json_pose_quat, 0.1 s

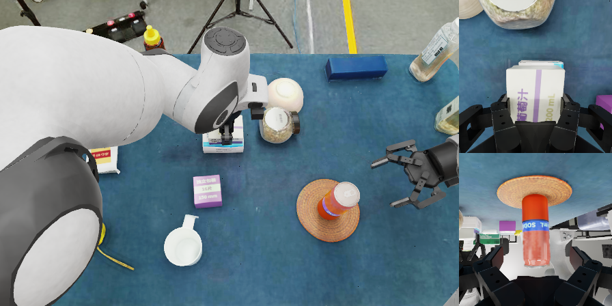R 358 -341 121, -30 88 -36, -95 -32 3, 85. L 511 12 69, 1 0 -100, -100 -7 -1, 55. Camera 134 -4 831, 38 1 -93, 3 -100 0
{"right": {"position": [0.358, -0.341, 0.121], "rotation": [0.320, -0.665, 0.489, 0.464], "gripper": 0.085}, "left": {"position": [0.511, 0.012, 0.069], "rotation": [0.004, -0.733, 0.680, -0.001], "gripper": 0.055}}

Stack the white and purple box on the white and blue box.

{"right": {"position": [0.358, -0.341, 0.122], "rotation": [0.319, -0.665, 0.489, 0.465]}, "left": {"position": [0.503, 0.018, 0.072], "rotation": [0.000, -0.725, 0.688, -0.002], "gripper": 0.015}}
